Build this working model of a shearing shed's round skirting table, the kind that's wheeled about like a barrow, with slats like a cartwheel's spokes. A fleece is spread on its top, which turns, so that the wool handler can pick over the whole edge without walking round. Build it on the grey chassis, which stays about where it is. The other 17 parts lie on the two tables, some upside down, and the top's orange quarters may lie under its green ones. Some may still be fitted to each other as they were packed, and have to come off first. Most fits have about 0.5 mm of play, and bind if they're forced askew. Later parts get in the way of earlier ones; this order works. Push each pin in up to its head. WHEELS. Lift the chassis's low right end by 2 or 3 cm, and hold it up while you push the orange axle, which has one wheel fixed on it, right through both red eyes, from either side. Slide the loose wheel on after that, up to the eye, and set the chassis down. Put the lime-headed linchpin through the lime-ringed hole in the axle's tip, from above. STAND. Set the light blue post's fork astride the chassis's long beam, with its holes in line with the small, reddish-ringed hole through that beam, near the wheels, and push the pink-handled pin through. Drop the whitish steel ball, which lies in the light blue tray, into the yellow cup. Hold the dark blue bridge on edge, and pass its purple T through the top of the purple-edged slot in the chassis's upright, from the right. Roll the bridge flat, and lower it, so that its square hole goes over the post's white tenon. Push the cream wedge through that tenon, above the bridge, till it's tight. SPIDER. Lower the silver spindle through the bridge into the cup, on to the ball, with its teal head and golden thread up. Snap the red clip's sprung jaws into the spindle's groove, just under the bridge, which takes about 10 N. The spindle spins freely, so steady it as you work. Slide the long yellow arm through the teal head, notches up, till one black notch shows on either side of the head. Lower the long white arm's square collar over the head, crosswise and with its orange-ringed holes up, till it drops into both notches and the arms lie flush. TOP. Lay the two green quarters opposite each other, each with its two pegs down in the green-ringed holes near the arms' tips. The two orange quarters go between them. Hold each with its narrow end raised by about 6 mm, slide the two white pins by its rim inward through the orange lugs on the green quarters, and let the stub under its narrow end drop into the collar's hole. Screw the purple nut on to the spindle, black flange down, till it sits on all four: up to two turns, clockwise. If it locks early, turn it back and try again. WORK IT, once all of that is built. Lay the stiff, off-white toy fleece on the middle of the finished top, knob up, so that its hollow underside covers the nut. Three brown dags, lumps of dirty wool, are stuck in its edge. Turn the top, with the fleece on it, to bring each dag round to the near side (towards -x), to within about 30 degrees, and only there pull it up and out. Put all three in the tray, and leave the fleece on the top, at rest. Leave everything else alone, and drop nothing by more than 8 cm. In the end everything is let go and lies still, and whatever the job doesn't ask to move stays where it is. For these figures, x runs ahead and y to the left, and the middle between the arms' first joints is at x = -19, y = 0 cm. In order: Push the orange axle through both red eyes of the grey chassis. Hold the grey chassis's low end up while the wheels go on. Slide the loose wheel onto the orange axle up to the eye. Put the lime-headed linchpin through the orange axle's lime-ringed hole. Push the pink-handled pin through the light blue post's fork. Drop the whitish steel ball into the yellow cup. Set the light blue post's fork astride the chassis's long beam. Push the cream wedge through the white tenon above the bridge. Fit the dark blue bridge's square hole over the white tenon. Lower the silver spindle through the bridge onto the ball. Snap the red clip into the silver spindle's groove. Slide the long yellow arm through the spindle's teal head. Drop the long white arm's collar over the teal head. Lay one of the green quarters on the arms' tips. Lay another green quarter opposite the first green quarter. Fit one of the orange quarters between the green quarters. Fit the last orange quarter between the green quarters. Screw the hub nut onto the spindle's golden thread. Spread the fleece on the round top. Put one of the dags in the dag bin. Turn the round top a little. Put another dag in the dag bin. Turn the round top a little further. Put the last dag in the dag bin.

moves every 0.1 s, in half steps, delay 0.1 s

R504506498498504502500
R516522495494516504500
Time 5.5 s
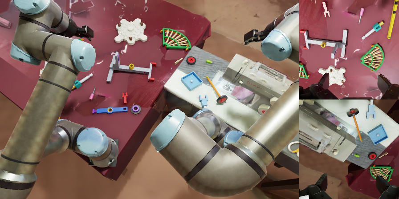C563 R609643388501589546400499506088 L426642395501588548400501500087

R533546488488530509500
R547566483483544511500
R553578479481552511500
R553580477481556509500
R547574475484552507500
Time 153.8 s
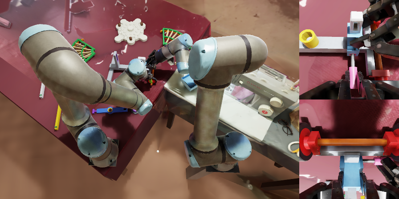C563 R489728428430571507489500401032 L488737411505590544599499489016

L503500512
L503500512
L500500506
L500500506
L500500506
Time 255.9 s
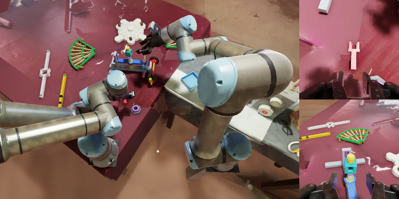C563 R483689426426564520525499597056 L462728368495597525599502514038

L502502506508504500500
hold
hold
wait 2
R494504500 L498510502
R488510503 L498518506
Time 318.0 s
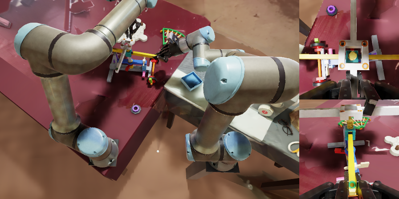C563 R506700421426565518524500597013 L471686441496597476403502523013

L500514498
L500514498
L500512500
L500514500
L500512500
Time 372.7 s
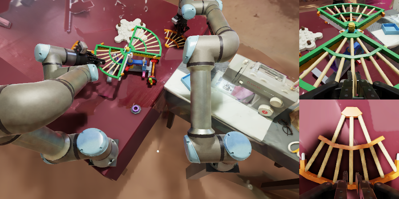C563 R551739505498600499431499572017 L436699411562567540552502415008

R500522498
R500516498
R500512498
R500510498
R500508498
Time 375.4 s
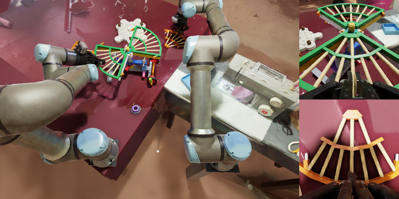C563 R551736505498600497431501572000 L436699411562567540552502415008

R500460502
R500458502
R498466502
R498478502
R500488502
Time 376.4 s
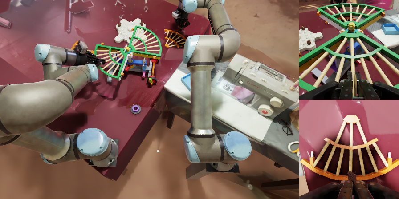C563 R551729505498600497431500572000 L436699411562567540552502415008

hold
hold
hold
R500506500502500500514
R500514500
R500524500500500500511
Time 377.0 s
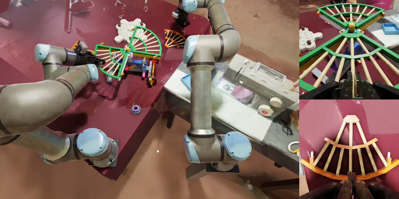C563 R551729505498600498431500572008 L436699411562567540552502415008

R500528500
R500534498
R500534498
R500528498
R500526498500500500505
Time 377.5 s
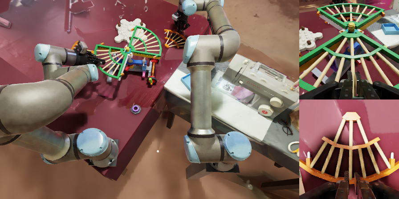C563 R551733505498600498431500572012 L436699411562567540552502415008

R500524498500500500505
R500526498500500500505
R500518500
R500522498
R500522498
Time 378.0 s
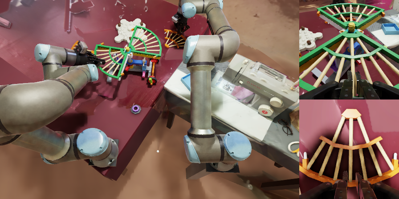C563 R551736505498600499431499572018 L436699411562567540552502415008

R500520498
R500520498
R500520498
R500520498
R500518496
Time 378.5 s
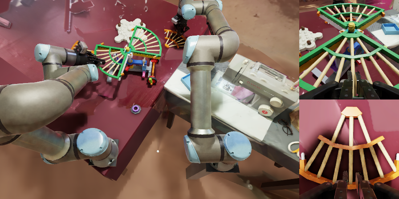C563 R551739505498600499431499572018 L436699411562567540552502415008

R500516496
R500514498
R500512500
R500514498
R500512498
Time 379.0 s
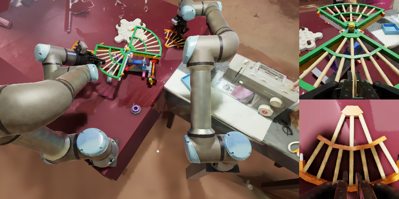C563 R551740505498600499431499572018 L436699411562567540552502415008

R500514498
R500512500
R500514498
R500512498
R500512498
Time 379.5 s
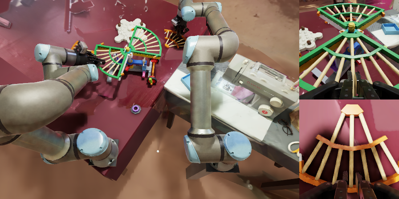C563 R551742505498600499431499572018 L436699411562567540552502415008

R500512500
R500512500
R500512498
R500510498
R500510498
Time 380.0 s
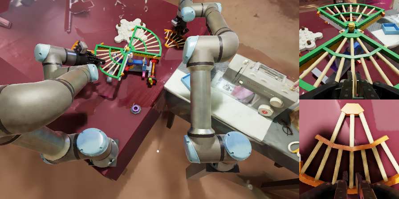C563 R551743505498600499431499572018 L436699411562567540552502415008

R500508500
R500506498
R500506498
hold
hold
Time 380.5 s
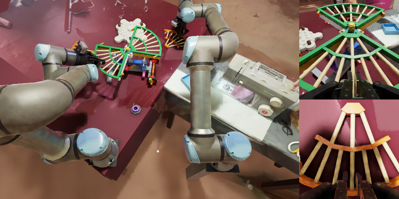C563 R551744505498600498431500572018 L436699411562567540552502415008

hold
hold
R500502500
hold
R500502500
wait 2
R500502500498500500483
R500502500498500500483
R500502500500500500484
R500500500500500500492
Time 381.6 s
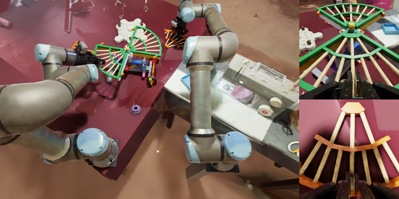C563 R551744505498600498431500572008 L436699411562567540552502415008

R500500500500500500492
R500500500500500500492
hold
hold
hold
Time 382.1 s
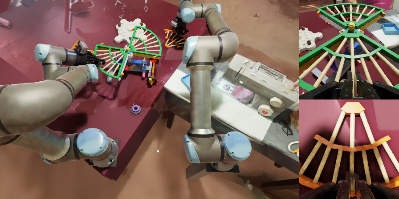C563 R551744505498600498431500572008 L436699411562567540552502415008

hold
R500496500
R500494500
R500482500
R500470500
R500468502
R498464502
R498464502
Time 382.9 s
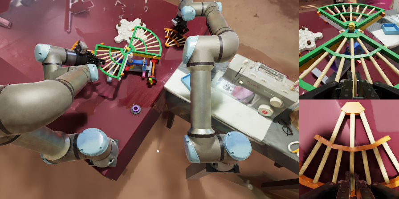C563 R551741505498600498431500572008 L436699411562567540552502415008

R500458502
R500458502
R500460502
R500458502
R498460502
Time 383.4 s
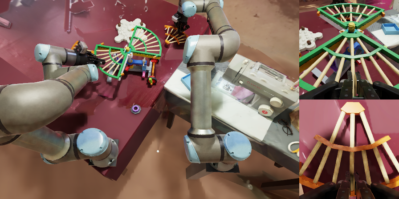C563 R551734505498600498431500572008 L436699411562567540552502415008

R498466502
R500478502
R500486502
R500490502
R500492502
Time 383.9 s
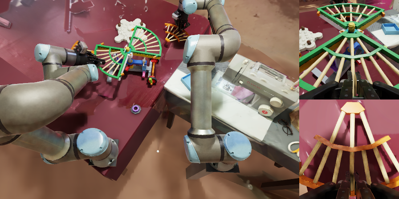C563 R551730505498600498431500572008 L436699411562567540552502415008

R498492502
R498492502
R500494502
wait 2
R500496498
R500488494500506500492
R501474488500514500492
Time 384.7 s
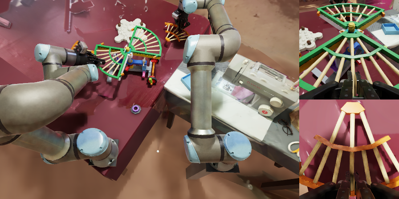C563 R551729505498600498431500573008 L436699411562567540552502415008

R501464480500522498492
R502452472500528498492
R504442466500534498492
R504432458500540498492
R505426452502546498492
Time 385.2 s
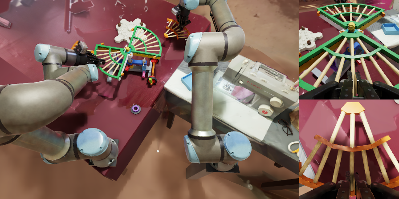C563 R551719500498600499447500585008 L436699411562567540552502415008

R507420444502550498492
R506416436502554500492
R508416429502556498492
R507418421502558498492
R509418417502560498492
